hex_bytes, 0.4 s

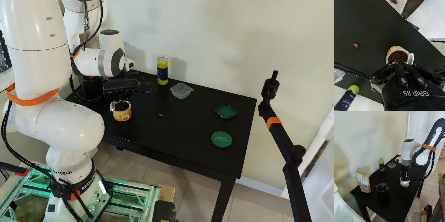R -199 725 861, 1 100 0, -98 0 -20, 12. Camera 792, 1 66 75, 100 -1 0

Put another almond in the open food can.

7F17FC7FC800800800B8D
